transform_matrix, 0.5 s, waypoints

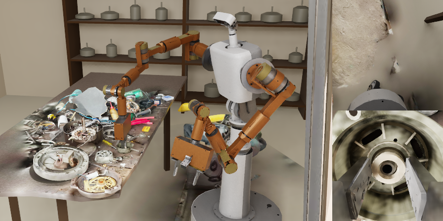R 573 17 28, -1 0 -100, -47 -88 0, 24. L 429 457 61, 26 1 -97, 62 -77 16, 84. Camera 954 1676 832, -32 -88 -34, -94 34 0
right matrix: 0.881 -0.472 -0.006 0.573 -0.472 -0.881 -0.002 0.017 -0.004 0.005 -1.000 0.028; gripper: 0.024
left matrix: 0.741 0.619 0.261 0.429 0.639 -0.769 0.008 0.457 0.206 0.161 -0.965 0.061; gripper: 0.084

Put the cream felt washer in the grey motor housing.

right matrix: 0.881 -0.473 -0.009 0.573 -0.473 -0.881 -0.001 0.018 -0.007 0.005 -1.000 0.025; gripper: 0.021
left matrix: 0.740 0.619 0.261 0.429 0.640 -0.768 0.008 0.457 0.205 0.161 -0.965 0.061
